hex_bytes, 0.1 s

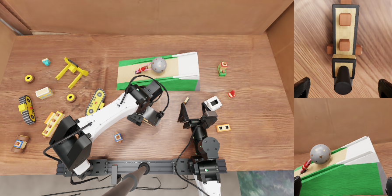R 191 658 195, -10 1 99, 98 20 10, 88. L -30 765 187, 0 100 1, -48 1 -88, 73. Camera 850, 0 95 33, 100 0 0

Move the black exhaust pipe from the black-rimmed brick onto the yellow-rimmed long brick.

80080080080080080000080780382B8008008002E6
